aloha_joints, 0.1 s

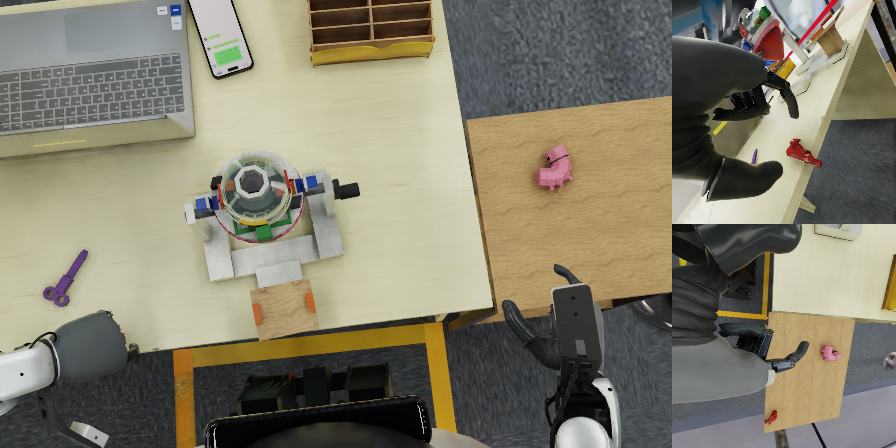R joints 40 -28 10 -121 -2 -34 17, 230 -323 181, 72 54 -43, 35 -82 -45, 95, tips 83 39 135, 80 154 143, 46 91 76, 21 106 83, 1 113 79. L joints -23 47 -71 -78 -85 24 -19, 226 285 48, 30 1 -95, -23 97 -6, 54, tips 62 -93 114, 59 -151 127, 32 -104 59, 13 -114 66, -8 -116 61. Camera 140 -43 1233, 20 -2 -98, -12 -99 0
[-0.406, 0.824, -1.231, -1.363, -1.487, 0.419, -0.325, 0.52, 0.062, -0.093, 0.114, 0.059, -0.151, 0.127, 0.032, -0.104, 0.059, 0.013, -0.114, 0.066, -0.008, -0.116, 0.061, 0.693, -0.486, 0.173, -2.114, -0.036, -0.590, 0.297, 0.97, 0.083, 0.039, 0.135, 0.080, 0.154, 0.143, 0.046, 0.091, 0.076, 0.021, 0.106, 0.083, 0.001, 0.113, 0.079]

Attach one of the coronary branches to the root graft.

[-0.416, 0.819, -1.231, -1.350, -1.480, 0.430, -0.337, 0.50, 0.062, -0.093, 0.114, 0.059, -0.151, 0.127, 0.032, -0.104, 0.059, 0.013, -0.114, 0.066, -0.008, -0.116, 0.061, 0.693, -0.486, 0.173, -2.114, -0.036, -0.590, 0.297, 1.00, 0.083, 0.039, 0.135, 0.080, 0.154, 0.143, 0.046, 0.091, 0.076, 0.021, 0.106, 0.083, 0.001, 0.113, 0.079]
